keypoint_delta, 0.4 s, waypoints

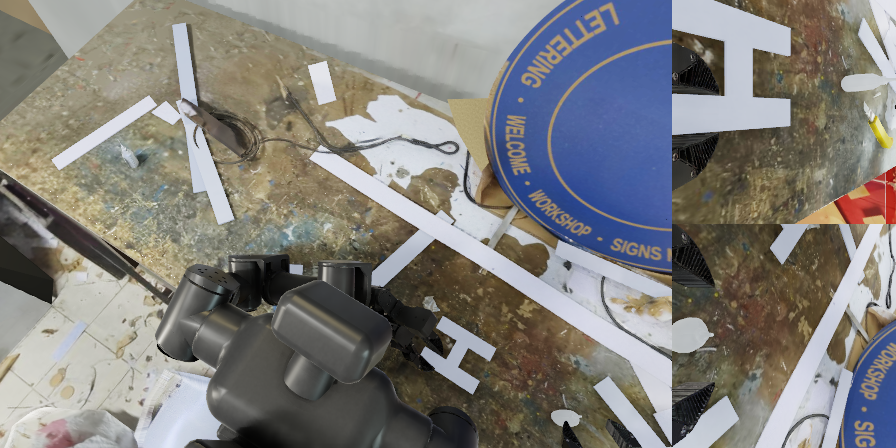R 515 1021 37, -3 64 76, 100 0 5, 83. L 225 1092 183, 62 66 -43, -56 0 -83, 34. Camera 1133, 0 90 44, 100 0 0

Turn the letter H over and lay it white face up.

R500500500496500500505500500 L509521494514506530476505474
